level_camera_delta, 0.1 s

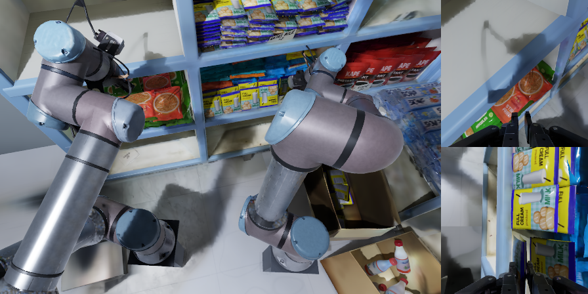R 318 874 750, -10 93 36, -20 -38 91, 17. L -293 595 544, 1 88 47, 85 24 -48, 12. Camera 1346, 0 87 49, 100 0 0

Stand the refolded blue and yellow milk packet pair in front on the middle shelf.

R500503503500500500483 L500500500500500500499
